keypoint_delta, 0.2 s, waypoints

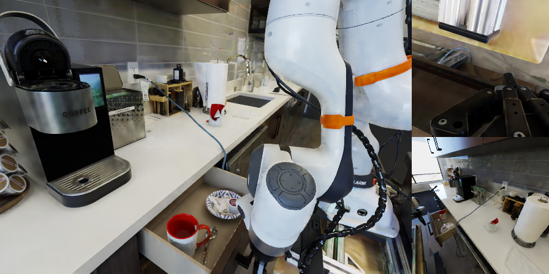R 167 493 343, 11 95 31, -35 33 -88, 0. Camera 590, 2 40 92, 100 -6 0

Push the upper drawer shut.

R500516497503502495503501495
